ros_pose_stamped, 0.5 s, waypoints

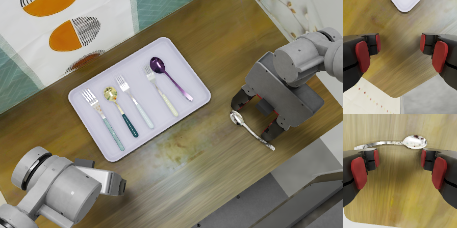R 280 -216 19, -1 10 -100, 99 14 0, 106. L 370 270 96, 0 1 -100, -71 -70 0, 106. Camera 222 128 1032, 20 -14 -97, -56 -83 0
right_pose: {position: {x: 0.2796, y: -0.2163, z: 0.0190}, orientation: {x: -0.655, y: -0.754, z: -0.032, w: 0.038}}
right_gripper: {position: 0.1060}
left_pose: {position: {x: 0.3698, y: 0.2703, z: 0.0963}, orientation: {x: -0.923, y: 0.384, z: 0.002, w: 0.002}}
left_gripper: {position: 0.1058}

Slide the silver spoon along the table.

right_pose: {position: {x: 0.2757, y: -0.1944, z: 0.0199}, orientation: {x: -0.730, y: -0.680, z: -0.045, w: 0.040}}
right_gripper: {position: 0.1059}
left_pose: {position: {x: 0.3698, y: 0.2704, z: 0.0962}, orientation: {x: -0.923, y: 0.384, z: 0.002, w: 0.002}}
